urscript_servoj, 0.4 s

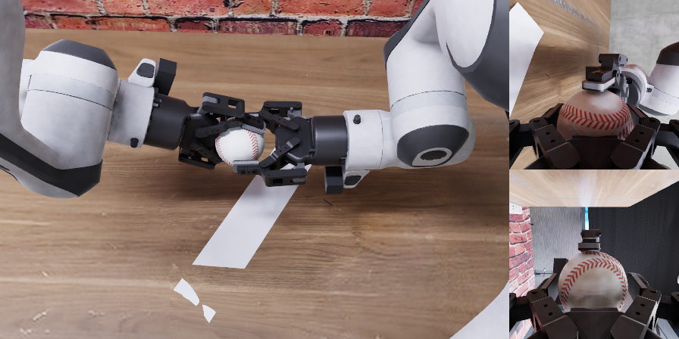R joints 8 15 -8 -146 90 90 -26, 391 -1 195, 1 100 -3, -100 1 0, 78. L joints -1 3 -8 -148 -87 114 13, 396 -17 189, 0 -93 -37, 1 -37 93, 70. Camera -72 -20 799, 57 0 -82, -1 -100 0
servoj([0.1388, 0.2622, -0.1416, -2.5568, 1.5772, 1.5703, -0.4568]) # right
rq_move(22) # right
servoj([-0.0214, 0.0576, -0.1428, -2.5854, -1.5183, 1.9849, 0.2265]) # left
rq_move(46) # left

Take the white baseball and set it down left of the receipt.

servoj([0.1389, 0.2626, -0.1385, -2.5581, 1.5798, 1.5720, -0.4585]) # right
rq_move(0) # right
servoj([-0.0230, 0.0568, -0.1436, -2.5926, -1.5071, 2.0081, 0.2464]) # left
rq_move(166) # left
